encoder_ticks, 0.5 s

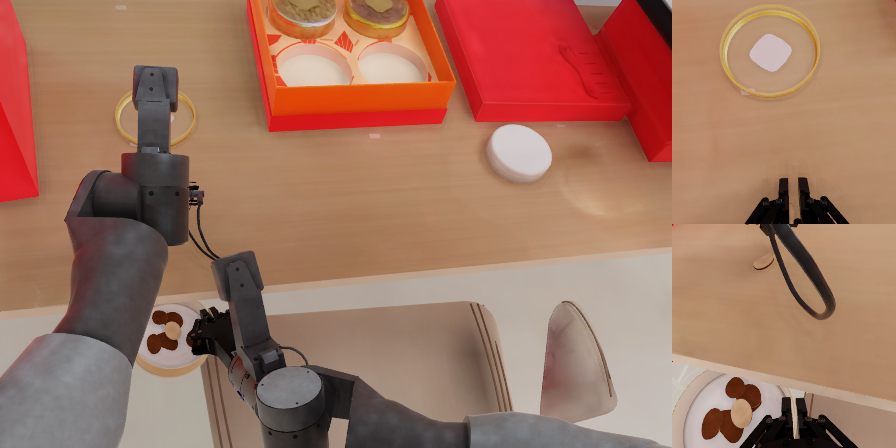R joints 23 1 -59 -66 52 10 -50, 506 49 -54, 77 9 -63, 0 -99 -14, 4. L joints -62 8 70 -44 -74 44 19, 663 54 25, 54 -19 -82, -33 -94 0, 9. Camera 209 148 708, 41 -36 -84, -43 -89 18
2309,2056,1378,1294,2642,2164,1480,4,1346,2134,2840,1548,1201,2547,2266,9

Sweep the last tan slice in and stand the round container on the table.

2313,2059,1371,1296,2651,2159,1476,0,1340,2114,2845,1585,1204,2542,2259,10
